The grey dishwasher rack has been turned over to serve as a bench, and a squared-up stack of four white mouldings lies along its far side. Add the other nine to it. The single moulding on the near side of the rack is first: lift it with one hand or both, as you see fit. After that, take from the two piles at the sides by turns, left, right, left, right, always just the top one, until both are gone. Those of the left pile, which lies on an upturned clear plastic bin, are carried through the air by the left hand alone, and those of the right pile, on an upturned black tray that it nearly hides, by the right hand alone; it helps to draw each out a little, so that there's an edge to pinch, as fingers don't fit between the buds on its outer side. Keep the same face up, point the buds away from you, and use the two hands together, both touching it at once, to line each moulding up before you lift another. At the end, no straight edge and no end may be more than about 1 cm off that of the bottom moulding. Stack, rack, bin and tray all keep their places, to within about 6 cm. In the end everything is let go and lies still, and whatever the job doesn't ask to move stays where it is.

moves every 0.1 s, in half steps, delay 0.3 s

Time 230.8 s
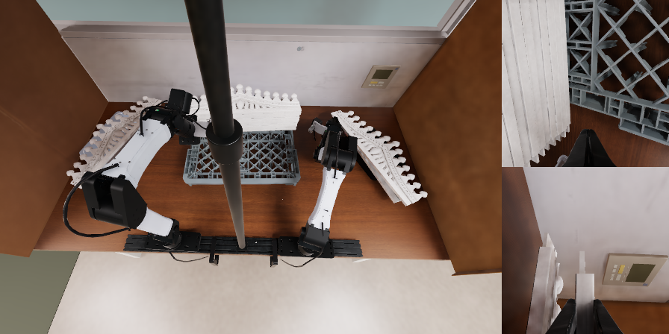C561 R609704430543496590497400497012 L451666377513585551502551414000

R517514493
R517514493
R514514495
R508514497
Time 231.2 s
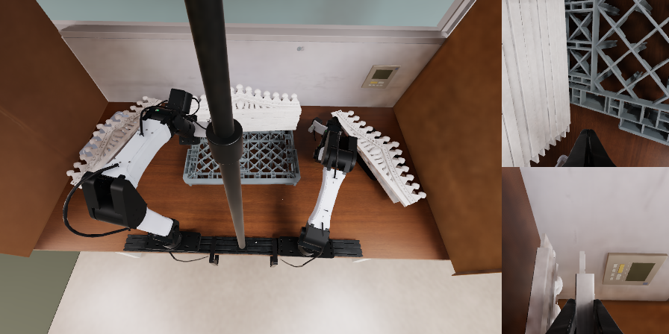C561 R609704430543496590498400496012 L451666377513585551502551414000

R502514500
R498512500
R500512500
R500512500
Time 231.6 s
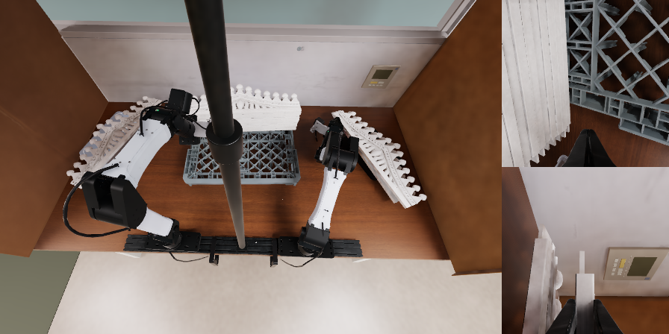C561 R611704430544496590500400495012 L451666377513585551502551414000

R500512500
R500512500
R500510500
hold
hold
